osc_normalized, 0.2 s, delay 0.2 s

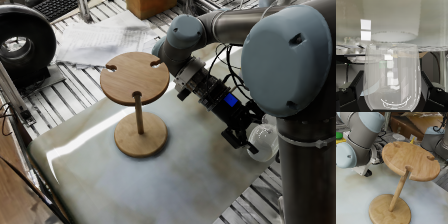R 276 -71 53, -93 -16 -34, 16 -99 0, 81. Camera 154 404 718, 44 -41 -80, -66 -75 2

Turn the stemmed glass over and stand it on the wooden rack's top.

[0.000, 0.003, 0.051, 0.000, 0.000, 0.000, 0.07]
